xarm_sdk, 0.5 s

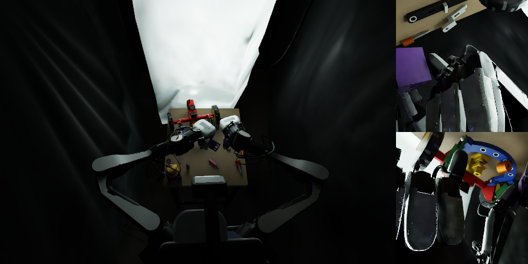R 433 -107 149, -7 55 -83, -100 3 10, 65, tips 47 118 64, 48 28 72, 27 74 -2, 39 71 -18, 48 69 -36. L 411 -22 148, -19 -55 -81, 87 -48 11, 32, tips 32 -108 65, 36 -40 72, 25 -74 9, 40 -72 -4, 57 -69 -15. Camera -100 38 1163, 49 -1 -87, 1 -100 1
right.set_servo_cartesian([432.8, -107.1, 148.5, 173.4, 33.4, -95.1])
right.set_gripper_position(578)
right.move_thumb(46.9, 117.9, 64.1)
right.move_index(48.3, 28.2, 71.8)
right.move_middle(27.2, 73.7, -2.4)
right.move_ring(39.0, 71.2, -18.0)
right.move_little(47.9, 68.8, -36.2)
left.set_servo_cartesian([411.3, -22.1, 147.6, 172.3, 34.7, 57.0])
left.set_gripper_position(275)
left.move_thumb(32.4, -107.6, 64.9)
left.move_index(35.9, -40.4, 72.5)
left.move_middle(25.2, -74.0, 8.7)
left.move_ring(40.4, -72.3, -4.4)
left.move_little(57.0, -69.2, -15.4)

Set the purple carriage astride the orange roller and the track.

right.set_servo_cartesian([431.9, -105.9, 148.6, 173.5, 33.4, -94.8])
right.set_gripper_position(628)
right.move_thumb(47.0, 117.6, 64.1)
right.move_index(48.3, 28.4, 71.8)
right.move_ring(39.1, 71.2, -17.9)
right.move_little(47.8, 68.7, -36.2)
left.set_servo_cartesian([425.5, -11.9, 152.5, 166.1, 17.7, 45.6])
left.set_gripper_position(0)
left.move_thumb(32.4, -107.7, 64.9)
left.move_index(35.9, -40.3, 72.5)
